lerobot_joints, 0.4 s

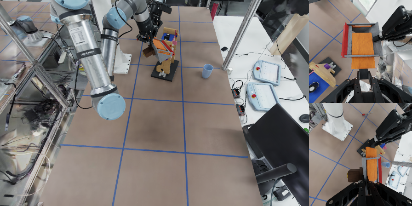R joints 57 -71 153 -122 124 -67, 349 -323 453, 23 20 -95, 84 46 30, 7. L joints -35 -160 -94 -85 -139 -25, 332 -182 429, -28 -48 -83, -76 -42 50, 30. Camera 414 -1141 1008, -3 58 -82, 100 6 0
{"right_j1.pos": 57.3, "right_j2.pos": -71.1, "right_j3.pos": 152.9, "right_j4.pos": -121.8, "right_j5.pos": 123.7, "right_j6.pos": -66.7, "right_grip.pos": 8, "left_j1.pos": -35.3, "left_j2.pos": -160.1, "left_j3.pos": -94.4, "left_j4.pos": -85.4, "left_j5.pos": -138.9, "left_j6.pos": -25.3, "left_grip.pos": 34}

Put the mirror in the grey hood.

{"right_j1.pos": 57.3, "right_j2.pos": -71.1, "right_j3.pos": 152.9, "right_j4.pos": -121.8, "right_j5.pos": 123.7, "right_j6.pos": -66.7, "right_grip.pos": 0, "left_j1.pos": -35.4, "left_j2.pos": -162.6, "left_j3.pos": -90.0, "left_j4.pos": -87.3, "left_j5.pos": -138.9, "left_j6.pos": -25.2, "left_grip.pos": 0}
